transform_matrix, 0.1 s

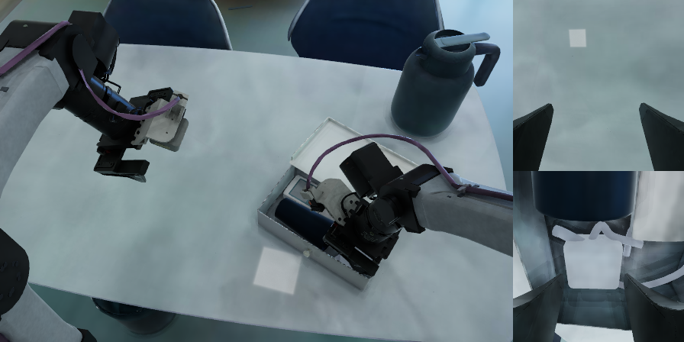R 239 -140 35, 11 23 -97, 86 -52 -2, 59. L 318 228 215, 6 -51 -86, -96 21 -19, 85. Camera -75 15 766, 55 6 -83, 7 -100 -3
right matrix: 0.505 0.856 0.114 0.239 0.826 -0.517 0.226 -0.140 0.252 -0.020 -0.968 0.035; gripper: 0.059
left matrix: -0.276 -0.960 0.056 0.318 -0.833 0.209 -0.513 0.228 0.480 -0.188 -0.857 0.215; gripper: 0.085

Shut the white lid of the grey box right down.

right matrix: 0.497 0.857 0.139 0.250 0.817 -0.516 0.257 -0.133 0.292 -0.014 -0.956 0.092
left matrix: -0.276 -0.959 0.057 0.318 -0.833 0.209 -0.513 0.228 0.480 -0.189 -0.857 0.215
